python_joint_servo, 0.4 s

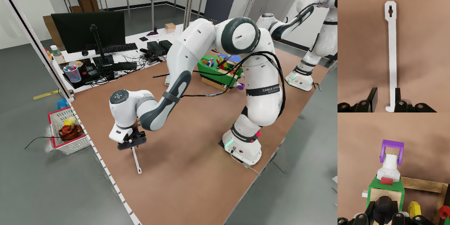R joints 15 17 40 -116 -14 129 -139, 352 -49 175, 0 0 -100, -39 92 0, 28. L joints 15 35 41 -114 -33 135 -83, 336 1017 49, -2 -2 -100, 33 94 -3, 28. Camera -50 1170 752, 47 -48 -74, -66 -75 7
right.servo_j([0.267, 0.297, 0.696, -2.030, -0.250, 2.259, -2.431])
right.gripper.move(0.028)
left.servo_j([0.263, 0.617, 0.717, -1.992, -0.581, 2.356, -1.450])
left.gripper.move(0.028)

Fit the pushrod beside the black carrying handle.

right.servo_j([0.270, 0.307, 0.692, -2.034, -0.257, 2.267, -2.428])
right.gripper.move(0.000)
left.servo_j([0.298, 0.664, 0.672, -1.986, -0.643, 2.426, -1.414])
